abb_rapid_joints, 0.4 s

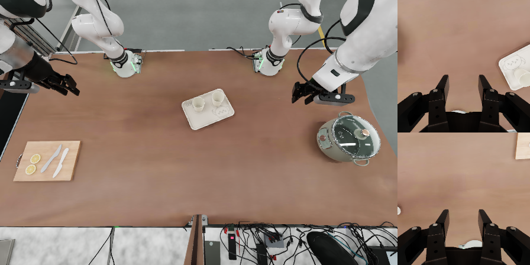R joints 5 -13 0 -109 1 95 7, 478 -479 427, -3 2 -100, -4 -100 -1, 44. L joints -6 -5 -7 -105 -1 97 -5, 508 414 406, -5 0 -100, -14 -99 0, 46. Camera 824 24 937, -33 -1 -94, 0 100 -1
T_ROB_R: MoveAbsJ [4.7,-12.9,-0.2,-109.2,1.2,95.0,7.2], vmax, fine, tool0;
T_ROB_R: g_MoveTo 44.4;
T_ROB_L: MoveAbsJ [-6.1,-5.4,-6.6,-105.2,-0.9,97.1,-4.7], vmax, fine, tool0;
T_ROB_L: g_MoveTo 45.7;

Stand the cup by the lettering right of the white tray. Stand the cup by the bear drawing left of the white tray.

T_ROB_R: MoveAbsJ [7.0,-17.1,3.0,-117.5,4.0,100.7,12.6], vmax, fine, tool0;
T_ROB_R: g_MoveTo 44.7;
T_ROB_L: MoveAbsJ [-7.5,-11.3,-8.1,-115.3,-3.4,102.9,-8.5], vmax, fine, tool0;
T_ROB_L: g_MoveTo 45.3;
